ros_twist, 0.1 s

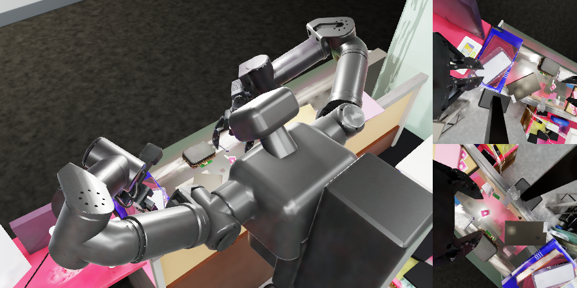R 324 -137 66, -3 15 -99, 71 70 8, 93. L 266 246 122, 8 -22 -97, -94 -34 0, 21. Camera -377 522 1153, 52 -43 -74, -64 -77 0

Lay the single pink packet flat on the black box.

right_twist: {linear: {x: 0.000, y: -0.016, z: 0.002}, angular: {x: -0.42, y: -0.11, z: 0.39}}
right_gripper: {position: 0.093}
left_twist: {linear: {x: 0.000, y: 0.000, z: 0.000}, angular: {x: 0.00, y: 0.00, z: 0.00}}
left_gripper: {position: 0.021}
